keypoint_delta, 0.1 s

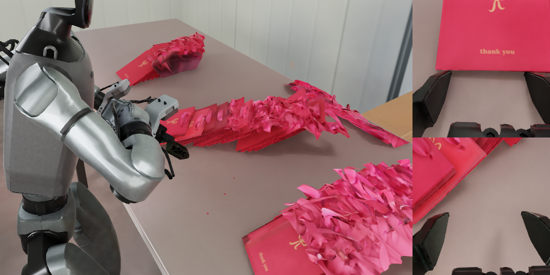R -73 475 742, 53 71 46, 67 -1 -75, 82. L -180 513 915, 83 54 -13, -15 0 -99, 82. Camera 522, 0 52 86, 100 0 0

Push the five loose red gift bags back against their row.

R500507503501503497500501496 L525502495499503503495504503
